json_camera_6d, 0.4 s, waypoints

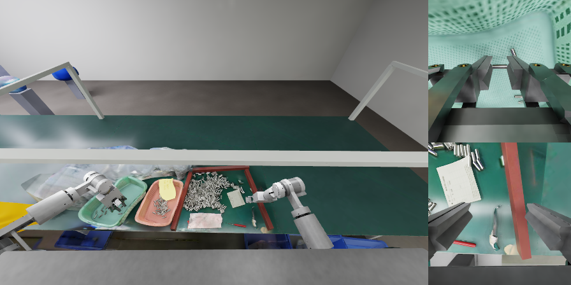R 253 352 874, 0 48 88, 100 -1 0, 74. L -580 404 909, -6 71 71, -54 57 -62, 22. Base. Camera 966, -1 -72 -70
{"right": {"position": [0.253, 0.352, 0.874], "rotation": [-0.011, -0.878, 0.479, 1.000, -0.011, 0.003], "gripper": 0.074}, "left": {"position": [-0.580, 0.404, 0.909], "rotation": [0.842, 0.416, -0.344, -0.536, 0.573, -0.620], "gripper": 0.022}, "base": [0.000, 0.000, 0.000]}

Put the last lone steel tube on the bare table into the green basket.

{"right": {"position": [0.254, 0.353, 0.873], "rotation": [-0.010, -0.877, 0.480, 1.000, -0.011, 0.002], "gripper": 0.074}, "left": {"position": [-0.584, 0.410, 0.917], "rotation": [0.845, 0.372, -0.385, -0.535, 0.588, -0.606], "gripper": 0.035}, "base": [0.000, 0.000, 0.000]}
